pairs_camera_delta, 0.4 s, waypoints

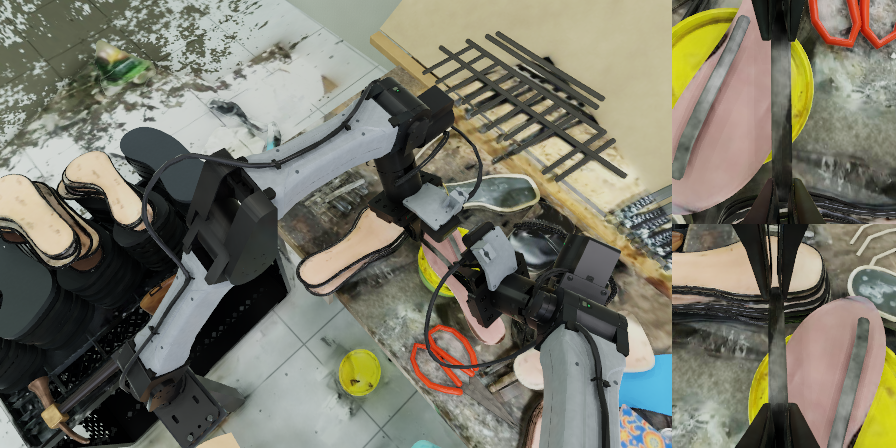R 191 72 672, -50 -25 83, 76 -59 28, 8. L 133 13 705, 34 72 60, -76 59 -29, 8. Camera 766, -1 -42 -91

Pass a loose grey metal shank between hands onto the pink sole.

R: position x=+0 y=+4 z=+6 rotation rx=-0.7 ry=-0.1 rz=+0.4 grip=+12 | L: position x=+1 y=+0 z=-3 rotation rx=-0.2 ry=+1.0 rz=+0.4 grip=-8
